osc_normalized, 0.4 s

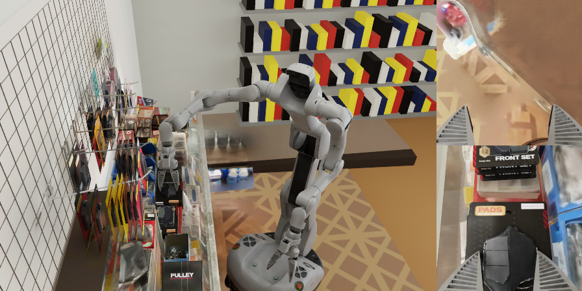R 536 -423 84, 26 23 -94, 66 -75 0, 78. L 437 241 -181, 49 3 -87, 3 -100 -2, 119. Base. Camera 1580 790 1446, -63 -53 -56, -64 77 0

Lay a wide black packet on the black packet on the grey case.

[-0.001, 0.004, 0.000, 0.003, 0.001, 0.001, -0.60, 0.000, 0.000, 0.000, 0.000, 0.000, 0.000, -0.99, 0.000, 0.000, 0.000]
